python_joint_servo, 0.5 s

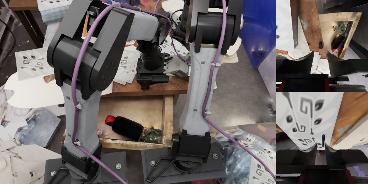R joints -12 131 100 -60 0 -68, 402 -251 61, -2 0 -100, 84 -55 -1, 28. L joints -35 112 71 -45 11 68, 283 -63 61, -6 -19 -98, -97 24 2, 50. Camera -116 3 699, 48 -5 -87, -10 -99 0
right.servo_j([-0.205, 2.293, 1.749, -1.046, 0.000, -1.193])
right.gripper.move(0.028)
left.servo_j([-0.613, 1.962, 1.238, -0.789, 0.194, 1.191])
left.gripper.move(0.050)

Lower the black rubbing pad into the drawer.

right.servo_j([-0.204, 2.288, 1.750, -1.045, 0.000, -1.195])
left.servo_j([-0.607, 1.999, 1.196, -0.705, 0.194, 1.199])
